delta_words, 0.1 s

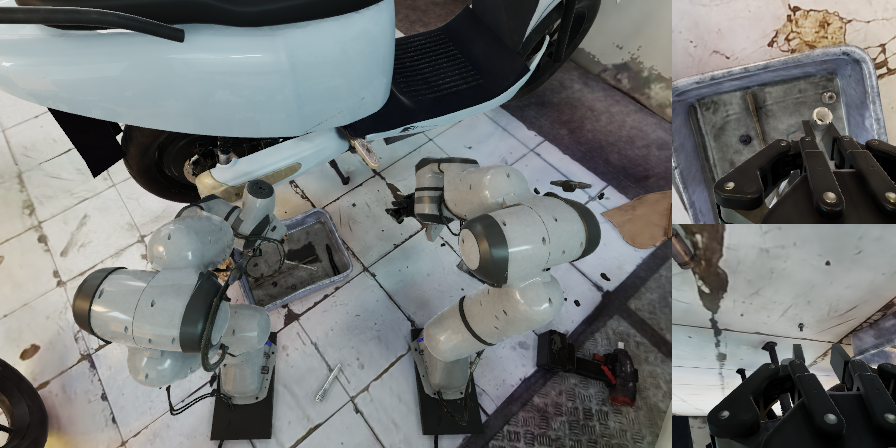R 182 1074 636, -54 73 41, -62 -2 -78, 34. L -286 1079 488, -25 97 -4, -21 -2 98, 17. Camera 1208, -1 88 47, 100 1 0

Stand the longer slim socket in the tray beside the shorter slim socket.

R right 40 down 15 away 24 tipaway 1 ccw 3 tipleft 1 open 1 L right 43 down 11 away 31 tipaway 1 cw 6 tipleft 8 close 17
